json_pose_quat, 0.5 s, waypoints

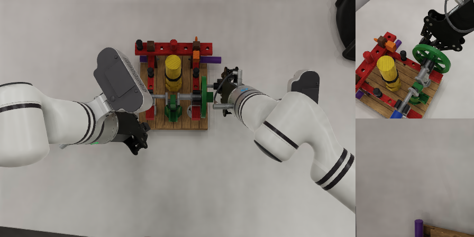R 440 -44 100, 48 21 -85, -86 -8 -50, 13. L 320 93 182, 24 -35 -90, -82 -57 1, 0. Camera 105 10 1018, 27 3 -96, 10 -99 0
{"right": {"position": [0.440, -0.044, 0.100], "rotation": [0.246, -0.726, 0.632, -0.113], "gripper": 0.013}, "left": {"position": [0.320, 0.093, 0.182], "rotation": [0.104, 0.865, -0.452, 0.193], "gripper": 0.000}}

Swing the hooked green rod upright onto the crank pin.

{"right": {"position": [0.434, -0.045, 0.092], "rotation": [0.247, -0.724, 0.634, -0.114], "gripper": 0.000}, "left": {"position": [0.319, 0.093, 0.182], "rotation": [0.104, 0.865, -0.451, 0.192]}}
